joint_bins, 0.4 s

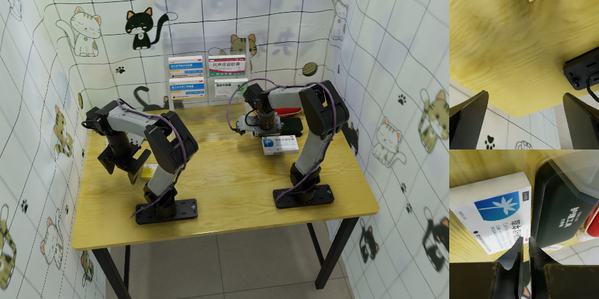R joints 25 83 46 -41 15 -61, 262 -190 58, 30 -15 -94, 95 -7 31, 6. L joints 45 66 49 -72 5 82, 99 358 103, 7 -5 -100, -59 -81 0, 87. Camera -692 134 1069, 66 -9 -74, -13 -99 0

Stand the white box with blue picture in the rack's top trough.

126 132 127 131 128 126 15 128 128 128 128 128 128 255
